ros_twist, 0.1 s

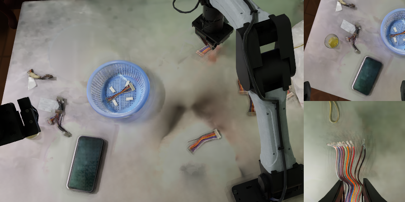R 444 -236 43, -6 0 -100, -90 -44 5, 21. L 274 272 322, 47 0 -88, -2 -100 -2, 98. Camera 2 -2 864, 37 -1 -93, -30 -95 -11

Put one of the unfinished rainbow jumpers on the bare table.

right_twist: {linear: {x: 0.000, y: 0.002, z: -0.004}, angular: {x: 0.00, y: 0.00, z: 0.00}}
right_gripper: {position: 0.019}
left_twist: {linear: {x: 0.000, y: 0.000, z: 0.000}, angular: {x: 0.00, y: 0.00, z: 0.00}}
left_gripper: {position: 0.098}
